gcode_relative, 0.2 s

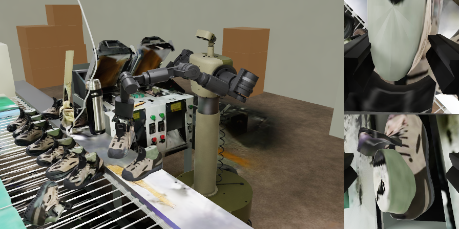R 44 -855 257, 50 -42 -75, -86 -17 -48, 77. L 590 163 266, 1 -40 -92, -87 44 -20, 45. Camera 863 1675 897, -32 -88 -34, -94 34 0

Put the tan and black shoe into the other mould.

T1 G91 G1 X0.0 Y0.0 Z0.0 A0.0 B0.0 C0.0 S77.6
T2 G91 G1 X-47.2 Y-56.2 Z10.1 A-0.7 B3.0 C-4.7 S0.0
